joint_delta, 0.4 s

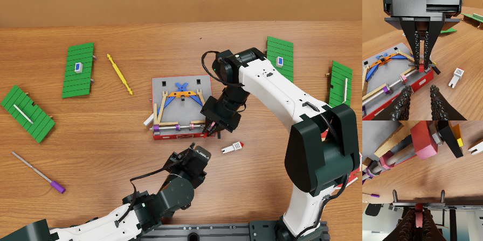R joints 22 117 92 -79 -33 48, 277 -45 123, -41 42 -81, -55 -82 -15, 8. L joints -64 77 17 36 -31 -4, 223 -11 138, 81 -48 -34, -55 -82 -15, 22. Camera 67 33 789, 35 0 -94, -2 -100 0

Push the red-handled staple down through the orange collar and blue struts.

R500500500500500500492 L523554521534526514490
